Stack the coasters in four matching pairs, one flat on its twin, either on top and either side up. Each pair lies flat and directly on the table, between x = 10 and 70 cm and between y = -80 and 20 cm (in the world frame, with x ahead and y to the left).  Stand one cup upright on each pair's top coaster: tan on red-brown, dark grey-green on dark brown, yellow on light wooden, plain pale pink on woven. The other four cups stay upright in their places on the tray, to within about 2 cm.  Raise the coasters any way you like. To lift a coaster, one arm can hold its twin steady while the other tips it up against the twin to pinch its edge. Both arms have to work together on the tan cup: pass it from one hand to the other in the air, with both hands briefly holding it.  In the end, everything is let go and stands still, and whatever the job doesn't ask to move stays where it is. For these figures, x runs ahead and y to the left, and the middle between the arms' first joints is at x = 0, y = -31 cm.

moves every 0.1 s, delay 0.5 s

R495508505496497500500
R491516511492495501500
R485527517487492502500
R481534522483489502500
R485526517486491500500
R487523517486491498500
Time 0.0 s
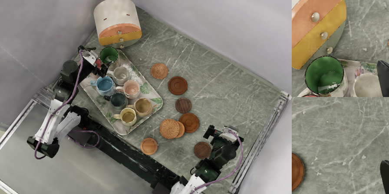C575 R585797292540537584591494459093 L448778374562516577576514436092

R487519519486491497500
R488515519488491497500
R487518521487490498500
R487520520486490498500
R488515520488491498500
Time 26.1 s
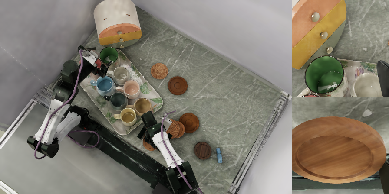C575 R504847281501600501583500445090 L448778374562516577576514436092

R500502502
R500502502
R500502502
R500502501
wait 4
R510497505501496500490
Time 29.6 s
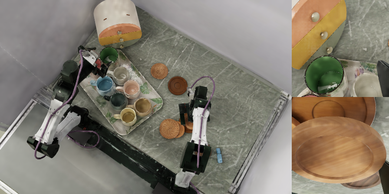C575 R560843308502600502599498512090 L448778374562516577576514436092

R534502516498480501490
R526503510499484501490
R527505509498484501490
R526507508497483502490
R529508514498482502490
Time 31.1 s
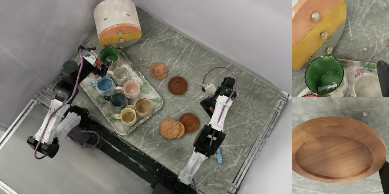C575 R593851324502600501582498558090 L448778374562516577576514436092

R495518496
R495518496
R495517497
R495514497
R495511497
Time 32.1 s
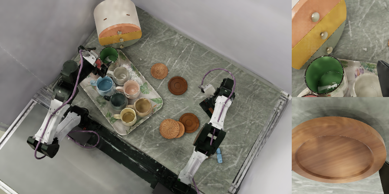C575 R594857325502600502581497559090 L448778374562516577576514436092

R496505498
R498503499
hold
hold
hold
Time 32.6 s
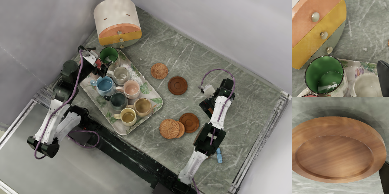C575 R593858324501600501581499559090 L448778374562516577576514436092

hold
R500499500500500499514
hold
hold
hold
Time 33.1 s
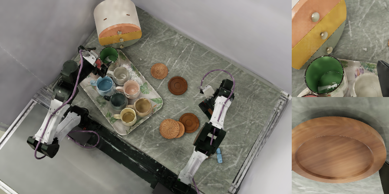C575 R592859324500600501580500559090 L448778374562516577576514436092

hold
R500498500
hold
R500498500
R501491501
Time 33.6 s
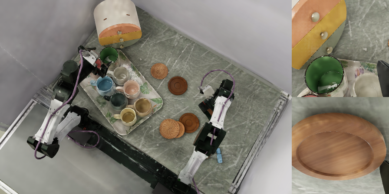C575 R592859324500600501581500559092 L448778374562516577576514436092

R501484500
R501476500
R502468501
R501459502502500499500
R499455500502499500500
R490460495504495503500
R483465491506492505500
R473473486509487509500
R465481485511483512500
R462489488513480514500
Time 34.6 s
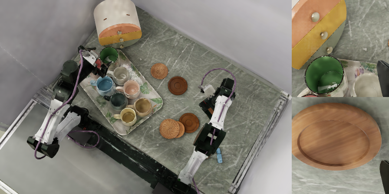C575 R593854324499600500580501559092 L448778374562516577576514436092

R462492493515479514500
R461493496516479515500
R460492496517478515500
R460492496518478515500
R459492494517478516500
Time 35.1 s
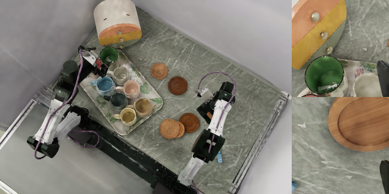C575 R584848315489599502572506569092 L448778374562516577576514436092

R458492494517478516500
R458492494517478517500
R456493493517478517500
R458492492516479517500
R467491497514484513500
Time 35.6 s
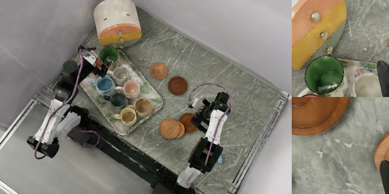C575 R570849309471595510553507585092 L448778374562516577576514436092

R470490499513486512500
R471490499511487512500
R471491497510488512500
R473491497509489511500
R474491496508491510500
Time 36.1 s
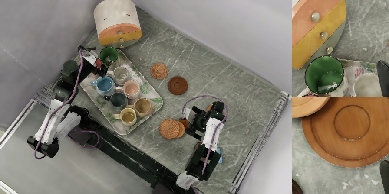C575 R558850303453587513531503595092 L448778374562516577576514436092

R477490496507492509500
R478490497506493509500
R479490497505493508500
R479491496505494509500
R479491495504494509500
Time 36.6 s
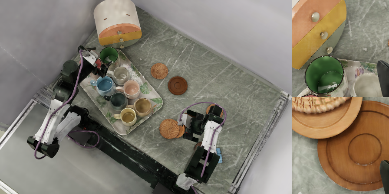C575 R552850301444582513519497598092 L448778374562516577576514436092

R482490496503496508500
R485490498502497506500
R487490498502498506500
R488490498501499506500
R488491497501499506500
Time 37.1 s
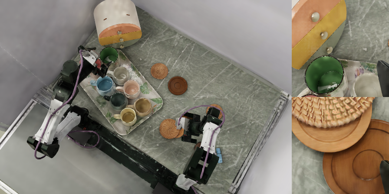C575 R548850300440579513512493599092 L448778374562516577576514436092

R488491497501500505500
R490492498500500505500
R493494499500500503500
R496497500
hold
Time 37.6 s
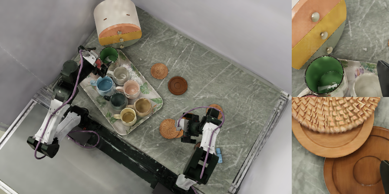C575 R547849300438578513510492599092 L448778374562516577576514436092

hold
R502500502
R502500502
R502500502
R502500502
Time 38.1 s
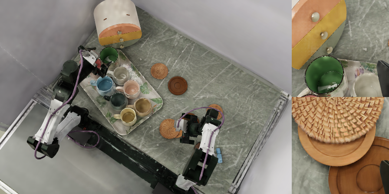C575 R544847299435575513511492599092 L448778374562516577576514436092

R502500502
R502500502
R502500502
R502500501
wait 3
R501507501
R500514502
R499520503
R498526501
R495527497
R494524495497500501500
R492519496
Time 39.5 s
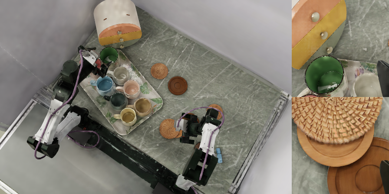C575 R544847299435575514510491599092 L448778374562516577576514436092

R491517496
R488516495497501502500
R486514495496501502500
R485513495496501502500
R484511496497501502500
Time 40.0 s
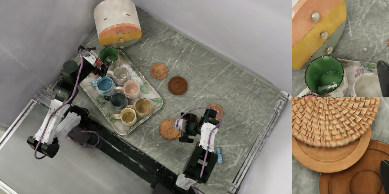C575 R544852301436575515510488599092 L448778374562516577576514436092

R484511496497502502500
R484510496498502502500
R488507497498502502500
R492505497
R496503497
